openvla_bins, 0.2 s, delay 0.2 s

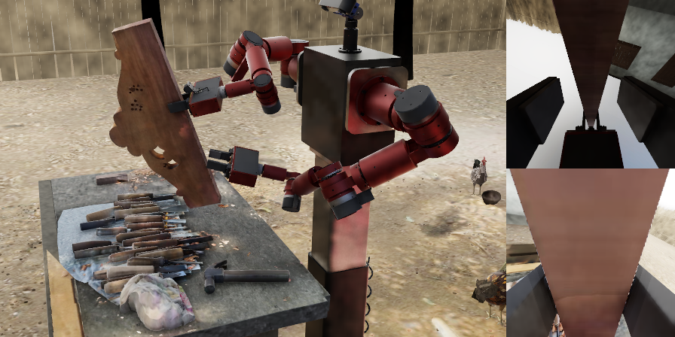R -235 -193 1776, -96 21 18, 3 -56 83, 32. L -130 -30 1881, -97 -22 -10, -4 55 -83, 53. Camera 876, 0 -94 -34

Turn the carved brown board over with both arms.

128 128 128 128 128 128 0 124 134 131 128 129 125 171
